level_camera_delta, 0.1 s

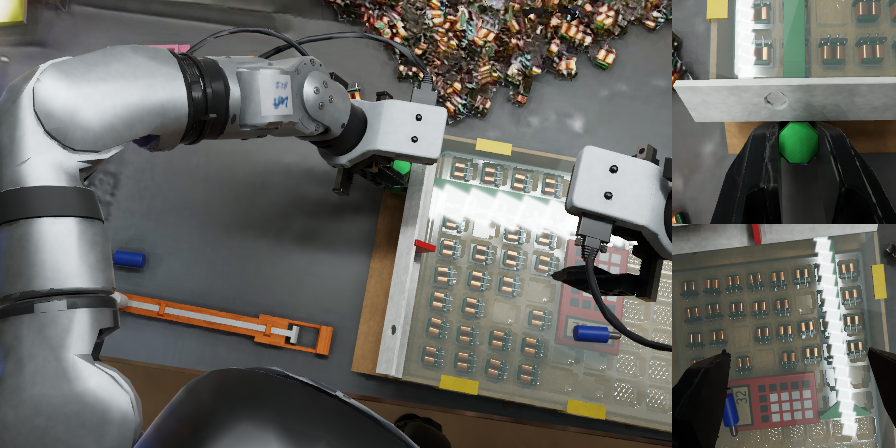R 202 582 133, -48 87 12, 28 1 96, 79. L 67 673 213, 58 80 -11, -20 1 -98, 18. Camera 724, 0 97 23, 100 0 0

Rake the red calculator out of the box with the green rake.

R500500500500500500501 L496502501501499502482
